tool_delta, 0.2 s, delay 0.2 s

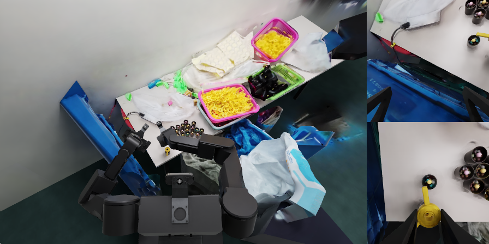R -98 1195 584, -16 96 24, 85 1 53, 31. L -243 1110 561, -2 81 58, 80 36 -48, 99. Camera 1301, 1 86 52, 100 -1 0

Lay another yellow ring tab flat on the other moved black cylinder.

R504507527498499502495 L502500499
